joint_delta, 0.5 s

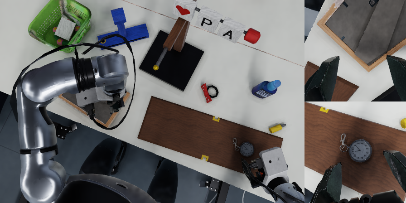R joints 10 -60 -25 -5 16 28 64, 236 -292 48, 50 41 -77, 64 -77 1, 60. L joints -106 46 -90 6 74 -92 2, 239 122 73, -11 11 -99, 80 59 -2, 59. Camera 133 -37 833, 18 7 -98, 37 -93 0

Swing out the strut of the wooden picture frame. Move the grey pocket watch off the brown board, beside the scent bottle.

R500500500500500500500501 L405445312441825617875499
